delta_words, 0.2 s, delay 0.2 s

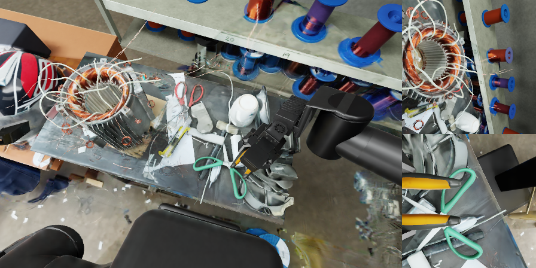R 154 617 145, -21 96 -20, -74 -1 68, 68. L -378 389 196, 52 60 61, 78 -3 -63, 107. Camera 751, 0 94 33, 100 0 0

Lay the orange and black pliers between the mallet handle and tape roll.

R right 47 up 2 away 11 tipaway 1 ccw 16 tipright 1 close 41
